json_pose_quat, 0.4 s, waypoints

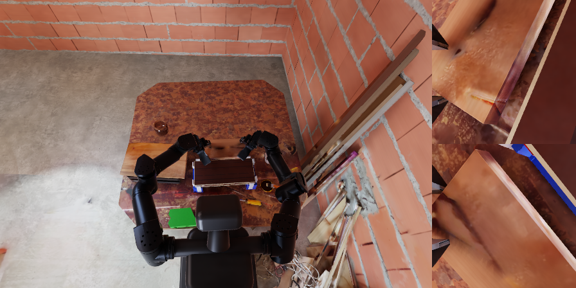R 626 -203 59, 40 15 -91, 53 77 36, 54. L 621 59 61, 41 -23 -88, -31 87 -37, 55. Camera -90 4 1328, 49 -1 -87, -4 -100 -1
{"right": {"position": [0.626, -0.203, 0.059], "rotation": [0.169, 0.312, 0.925, 0.136], "gripper": 0.054}, "left": {"position": [0.621, 0.059, 0.061], "rotation": [0.185, -0.195, 0.950, -0.159], "gripper": 0.055}}

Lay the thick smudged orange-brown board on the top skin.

{"right": {"position": [0.628, -0.194, 0.090], "rotation": [0.172, 0.307, 0.923, 0.154]}, "left": {"position": [0.622, 0.050, 0.093], "rotation": [0.183, -0.192, 0.948, -0.173], "gripper": 0.054}}
